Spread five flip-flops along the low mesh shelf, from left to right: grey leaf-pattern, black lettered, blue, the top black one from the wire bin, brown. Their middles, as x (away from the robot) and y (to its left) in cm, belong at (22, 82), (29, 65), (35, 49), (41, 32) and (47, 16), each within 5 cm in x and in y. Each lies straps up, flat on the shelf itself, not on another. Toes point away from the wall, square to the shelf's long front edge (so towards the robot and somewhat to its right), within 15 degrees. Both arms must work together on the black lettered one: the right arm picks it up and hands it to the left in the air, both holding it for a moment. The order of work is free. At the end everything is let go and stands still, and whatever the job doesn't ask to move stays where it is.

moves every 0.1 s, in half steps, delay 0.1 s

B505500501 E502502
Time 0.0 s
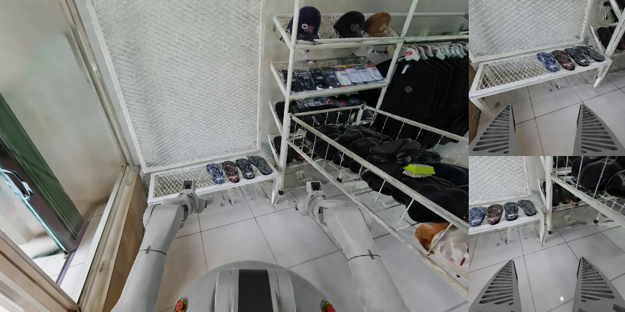C530 R572658411505562578600498495119e553602264 L454656418503561579600502495119e438601269 E500530

B510500504
B515500505
B519499506
B521499507
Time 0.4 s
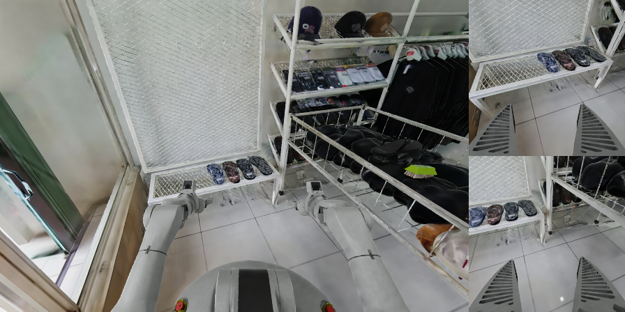C531 R576659411504562578600498496119e558603263 L458657417502561579600502496119e443602268 E500530

B522499507
B522499507
B522499507
B522499507
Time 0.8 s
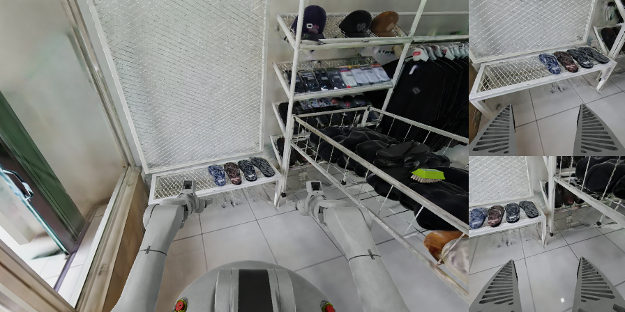C530 R570659413504562578600498496119e553603265 L452657419502561579600502497119e437602269 E500530

B522499507
B522499507
B522499507
B522499507
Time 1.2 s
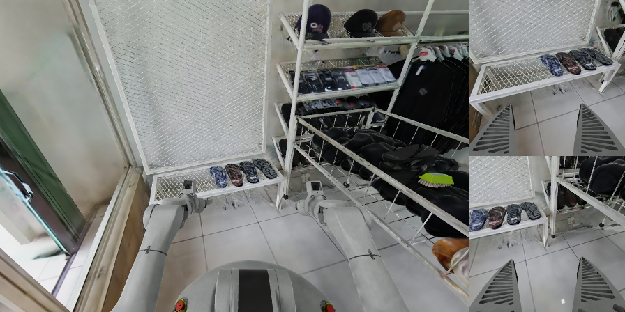C530 R571659411504562578600498496119e554604263 L453657417502561579600502496119e438603268 E500530

B522499507
B522499507
B522500507
B522500507
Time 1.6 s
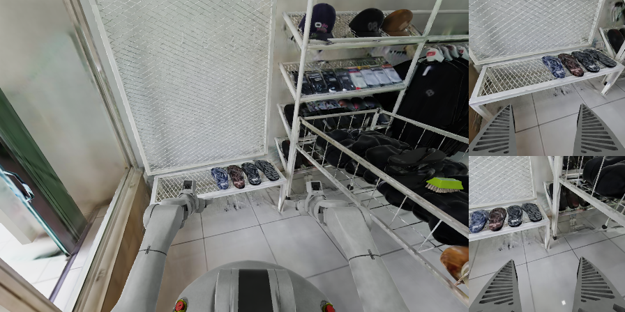C531 R573662409505562578600498495119e554606261 L455659416503561579600502495119e438605267 E500530

B522500506
B522500506
B522500507
B522500507
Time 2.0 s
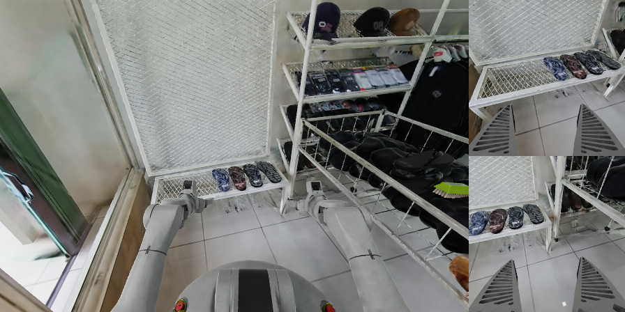C531 R570658411505562578600498496119e553602264 L452656418502561579600502496119e437602268 E500530

B522500507
B522501507
B522501507
B522501507
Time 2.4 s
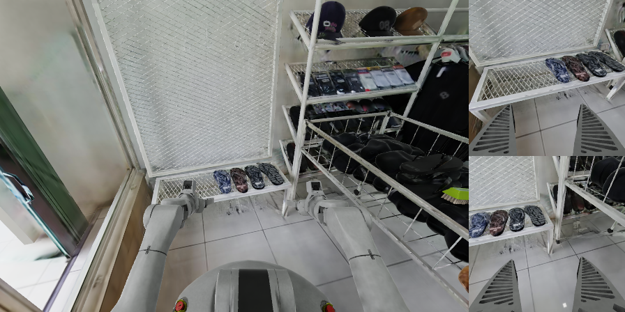C531 R571660411504562578600498496119e553605263 L452658417502561579600502496119e437604267 E500530

B522501507
B522501507
B522501507
B522502507
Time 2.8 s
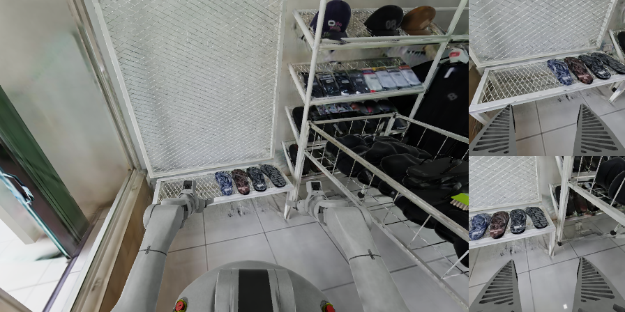C531 R571661410504562578600498496119e554605263 L453659416502561579600502496119e438605267 E500530

B522502507
B522502507
B522501507
B522501506
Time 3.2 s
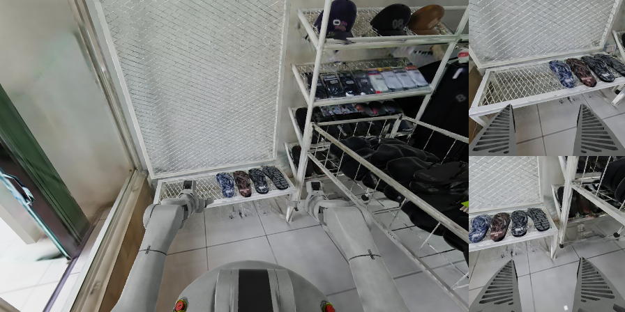C530 R571658411504562578600498496119e554602264 L453656417502561579600502496119e438601268 E500530

B522501507
B522501507
B522502507
B522502507
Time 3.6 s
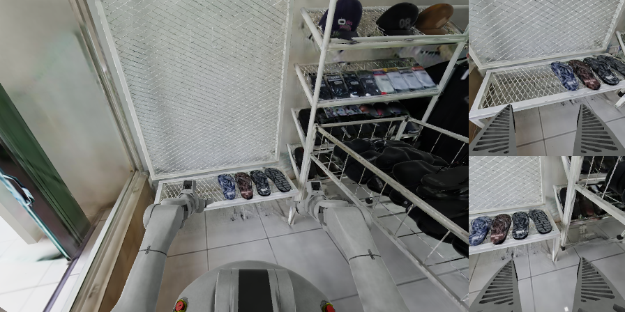C530 R572659413506562578600498494119e551603266 L454657422504561579600502494119e436603273 E500530

B522502507
B522501507
B522501507
B522501507
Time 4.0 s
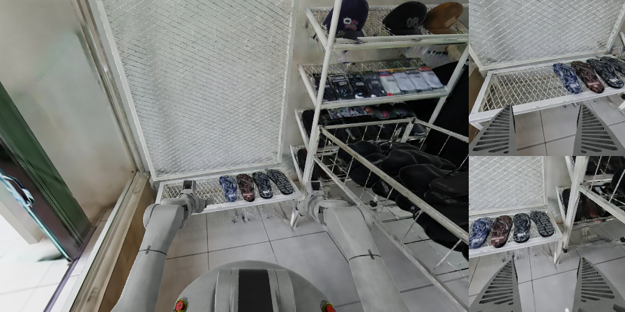C530 R570657411505562578600498494119e550601263 L452655418503561579600502495119e435601269 E500530

B523501507
B523501507
B523501506
B522501506
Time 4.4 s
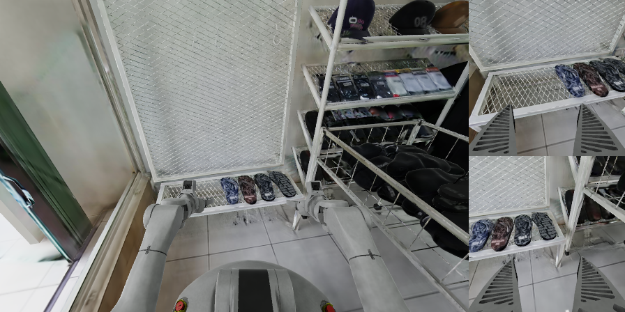C531 R571660411505562578600498495119e553604263 L453658417502561579600502496119e437603268 E500530

B522502507
B522502507
B522502507
B522502507
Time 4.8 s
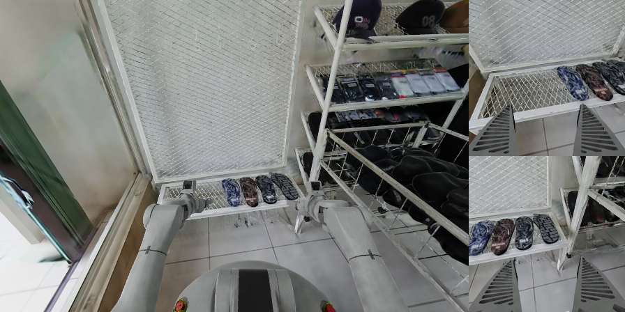C530 R571658410505562578600498495119e552603262 L453656417503561579600502495119e436602268 E500530

B522501507
B522501507
B522501507
B522501507
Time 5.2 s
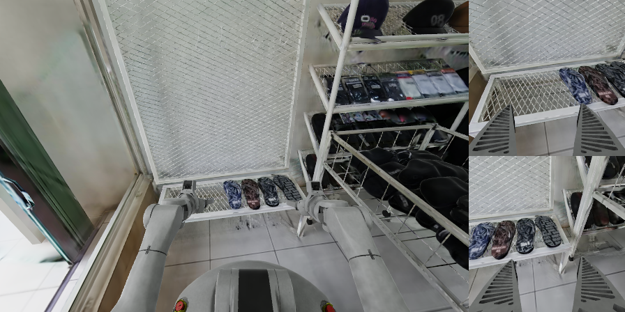C531 R570660410505562578600498495119e551604262 L452658416503561579600502495119e435604267 E500530

B523501507
B523501507
B523501507
B522501507
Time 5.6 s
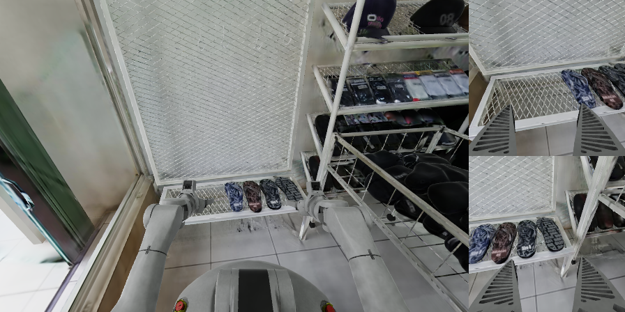C531 R573659411504562578600498496119e555603263 L455657417502561579600502496119e440603267 E500530

B522502507
B522502507
B522502507
B522501506
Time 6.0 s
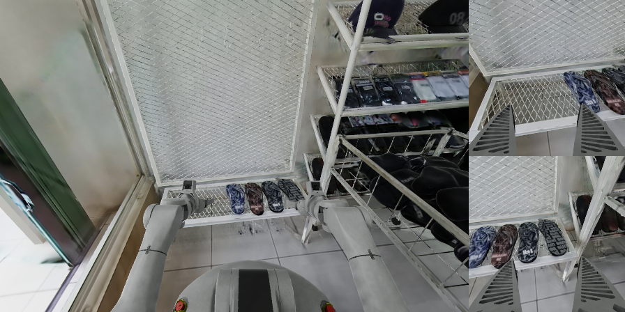C530 R571659412505562578600498495119e553603264 L453657418502561579600502496119e438603269 E500530

B522501506
B522501507
B523501507
B523501507
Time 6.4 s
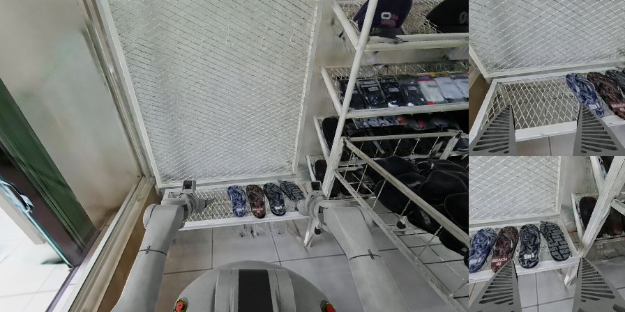C531 R574661415504562578600498496119e557605267 L456659421502561579600502497119e442605271 E500530

B523501507
B522501507
B522501507
B522501507
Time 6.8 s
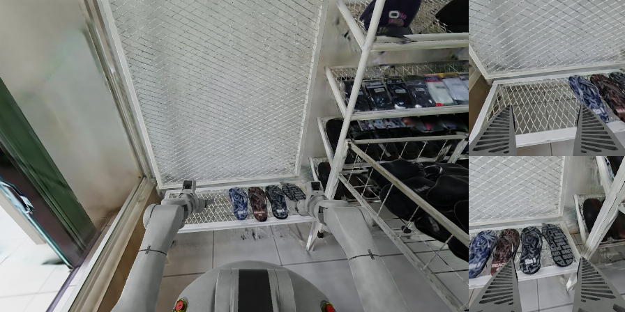C531 R571661412505562578600498494119e552605264 L453659419503561579600502495119e436605270 E500530

B522501507
B522501507
B522502507
B523502507
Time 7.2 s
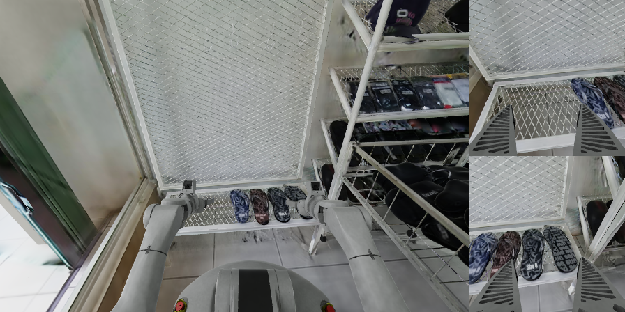C530 R573659412504562578600498496119e556603264 L455657417502561579600502496119e440603268 E500530

B523502507
B523501507
B522501507
B522501507
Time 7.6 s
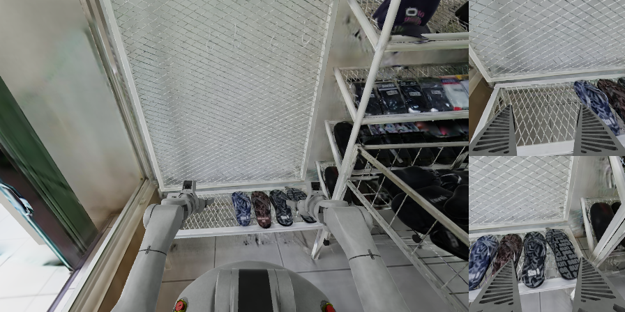C531 R571661408505562578600498495119e552605261 L453659416503561579600502495119e436605266 E500530

B522501507
B522501507
B522501506
B522501506
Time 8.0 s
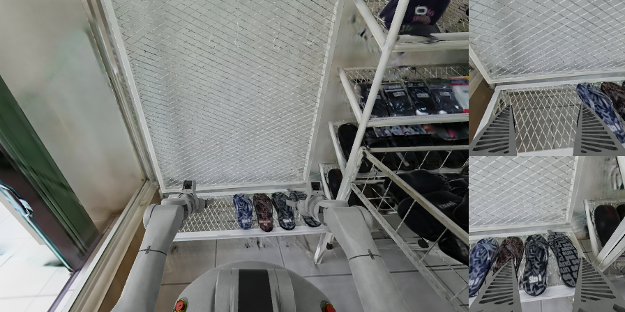C531 R575658411505562578600498495119e556602263 L457656417502561579600502496119e441602268 E500530

B523501507
B523501507
B523501507
B523501507
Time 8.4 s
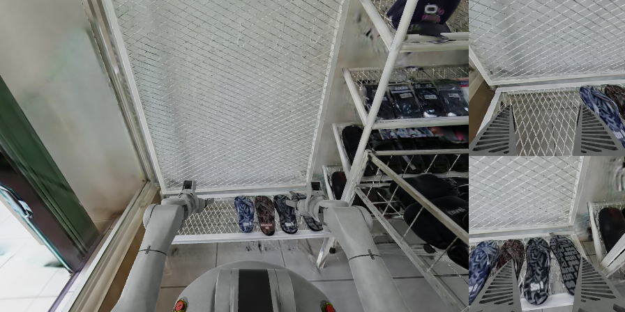C531 R572665411504562578600498496119e555609264 L454663417502561579600502496119e439609268 E500530

B522501507
B522501507
B522501507
B522501507
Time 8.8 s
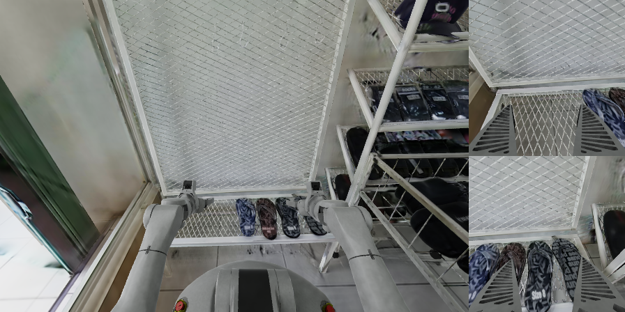C532 R570662405505562578600498495119e552606257 L452660412503561579600502495119e436605263 E500530

B522501507
B523501507
B523501507
B523501507
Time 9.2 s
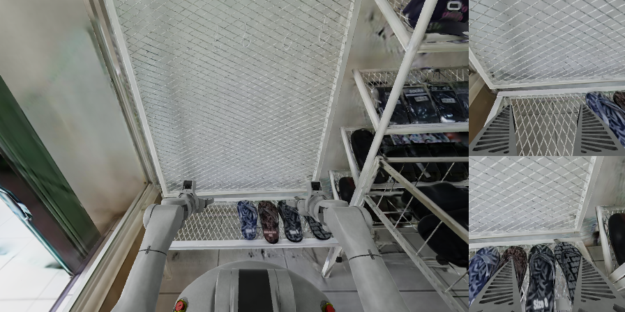C531 R571661416505562578600498495119e553605268 L453659422502561579600502496119e438605273 E500530

B523501507
B523501507
B522501507
B522501507
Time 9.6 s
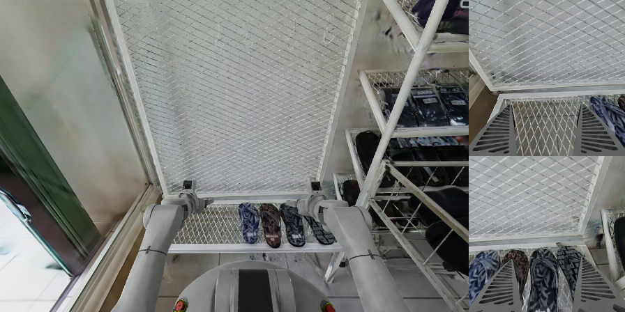C530 R570658414504562578600498496119e553602266 L452655420502561579600502496119e437601271 E500530

B517501505
B512502503
B508502501
B505502500
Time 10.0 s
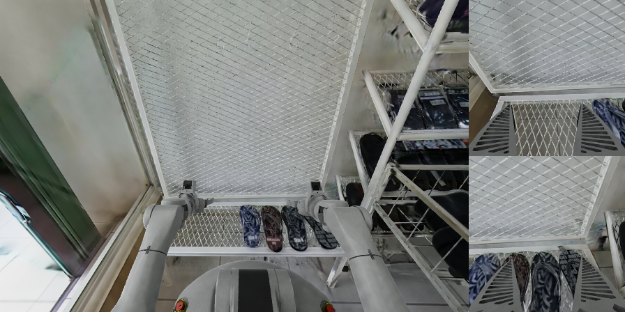C530 R570658410505562578600498494119e551602263 L452656418503561579600502495119e435602269 E500530

hold
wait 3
R510510492498500500490
R517518483494498500490
R539536468488496501495
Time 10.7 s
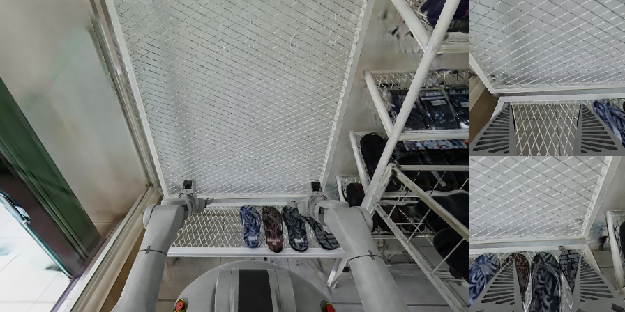C530 R571659409505563578600498495111e552603262 L452656418503561579600502495119e435602269 E500530

R554550456484496501500
R568564445482496501500
R571572439480494501500
R575572437478494501500
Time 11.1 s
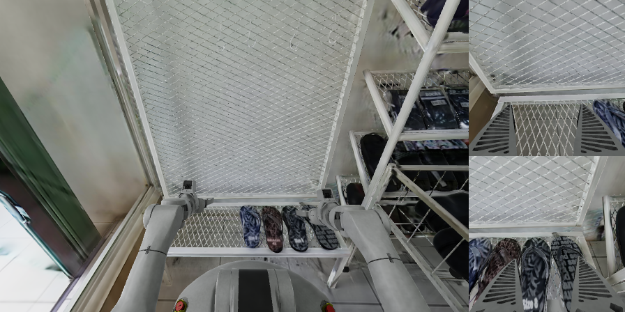C530 R581669401502570571600499499108e560603261 L452656418503561579600502495119e435602269 E500530

R575568437478494501500
R566558447482494501500
R558548455484496501500
R545534468488498501500
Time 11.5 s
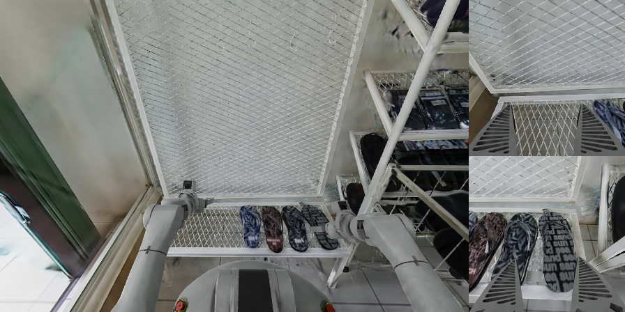C530 R593682389498580561600500504108e571603261 L452656418503561579600502495119e435602269 E500530

R537524476492498500500
R525518483494498500500
R521514487
R514510493496500502500
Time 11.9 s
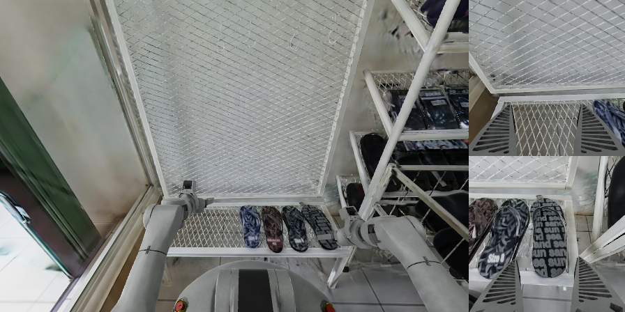C530 R600687384497583556600500505108e576602261 L452656418503561579600502495119e435602269 E500530

R512510491
R508502498
hold
hold
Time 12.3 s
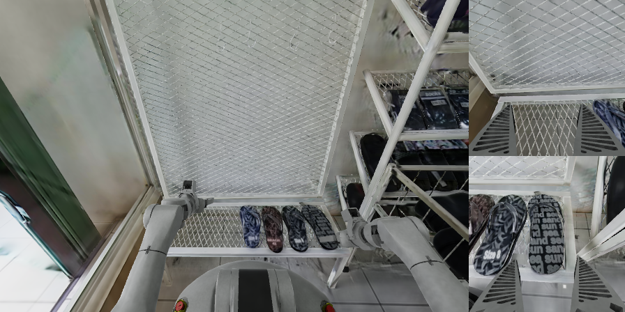C530 R601689383497584554600500505108e577601262 L452656418503561579600502495119e435602269 E500530

hold
R500506508
R501514516
R497524528
R490534535
R494530534
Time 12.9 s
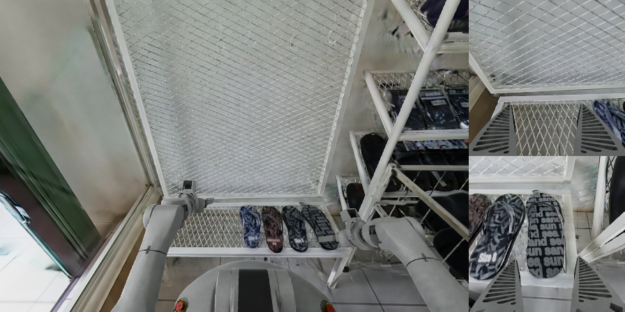C530 R601693385496584554600502505108e576601265 L452656418503561579600502495119e435602269 E500530

R497524532
R499518528
R497514524
R499510518
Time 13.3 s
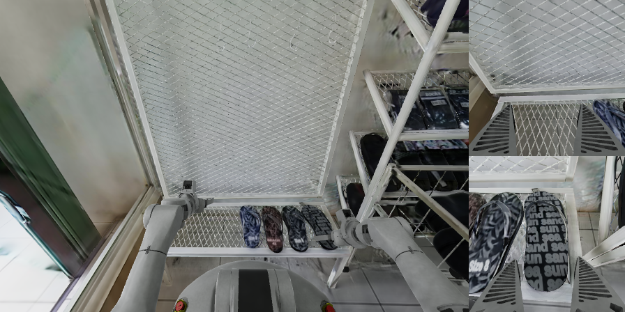C530 R601698390496584554600502505108e575599272 L452656418503561579600502495119e435602269 E500530

R497508516
R498504510
R498500506
hold
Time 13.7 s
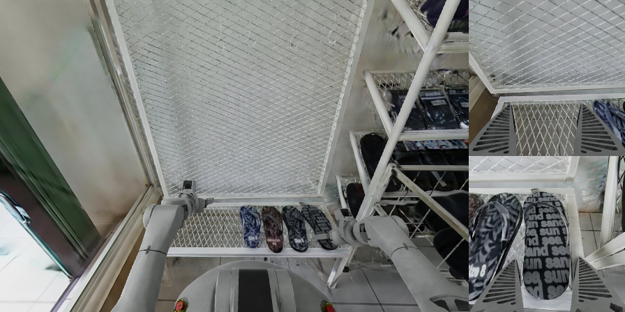C530 R601699393496584555600502504108e574598274 L452656418503561579600502495119e435602269 E500530

hold
R500500502500498498460
R498500502500498498460
R500500500500500498460
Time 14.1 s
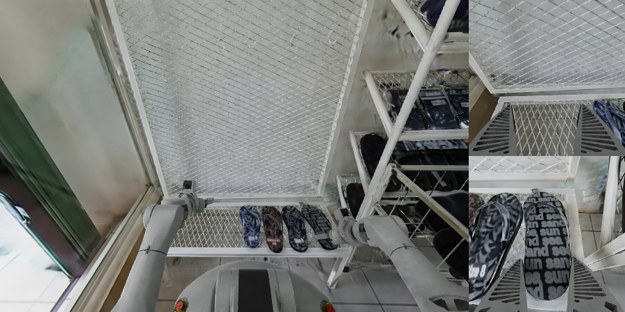C530 R601699393496584555600501505087e574598274 L452656418503561579600502495119e435602269 E500530

R500500500500500500460
R500502498500500500460
R500502498498500500460
hold
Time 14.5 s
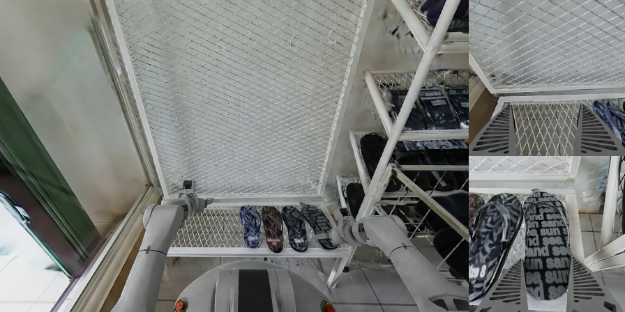C530 R601699393496584555600501505085e574598275 L452656418503561579600502495119e435602269 E500530

hold
hold
hold
R500488498 L506502496500506502460
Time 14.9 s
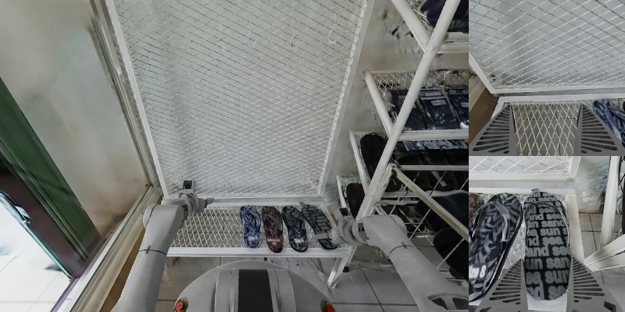C530 R601699393497584554600501505085e574598275 L452656418503561579600502495119e435602268 E500530

R500476498 L514502491502514506460
R498446500 L523502483506524510460
R498424498502498500490 L527504477507532514467
R476420503506486496490 L531508471507538518475
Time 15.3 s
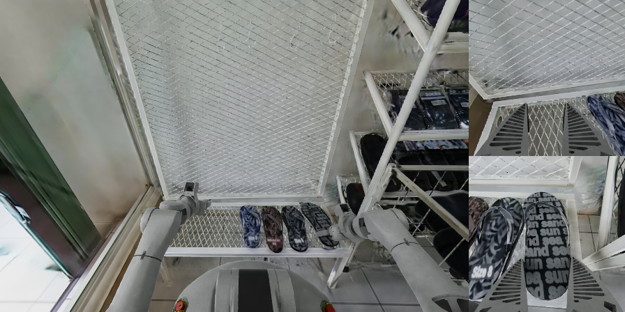C530 R600692393497584554600500506085e575598273 L457657415511560580598506482056e429601266 E500530

R454430502510474494490 L531506471509540520495
R434458503512464491490 L531506471509542520500
R434480503513462487490 L533506468509542518500
R432488505513460487490 L531506471509542518500
